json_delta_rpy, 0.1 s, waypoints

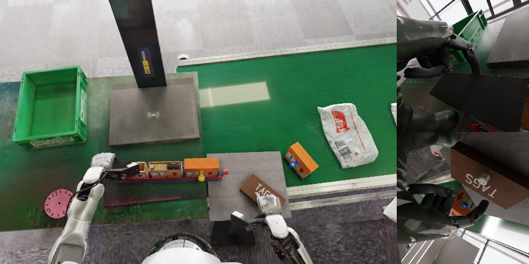R 287 -281 96, 3 -8 -100, 99 12 2, 88, tips 23 95 127, 21 197 117, 2 108 56, -15 114 66, -36 110 60. L 476 322 125, 1 0 -100, -100 1 -1, 52, tips 21 -105 128, 23 -169 128, 2 -109 60, -15 -115 69, -37 -114 64. Camera 73 -34 1300, 43 -1 -90, -3 -100 -1

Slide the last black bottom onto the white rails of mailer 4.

{"right": {"position": {"x": 0.7, "y": -1.0, "z": -0.1}, "rotation": {"roll": 0.0, "pitch": -0.1, "yaw": 0.0}, "grip": 1.00, "thumb": {"thumb_x": -0.2, "thumb_y": 1.7, "thumb_z": -0.7}, "index": {"index_x": 0.1, "index_y": -1.6, "index_z": 0.7}}, "left": {"position": {"x": -0.1, "y": -15.2, "z": 0.0}, "rotation": {"roll": 0.1, "pitch": 0.0, "yaw": -0.2}, "grip": 0.04, "thumb": {"thumb_x": 0.0, "thumb_y": 0.3, "thumb_z": 0.1}, "index": {"index_x": 0.0, "index_y": 0.3, "index_z": 0.0}, "middle": {"middle_x": 0.0, "middle_y": 0.0, "middle_z": -0.1}}}
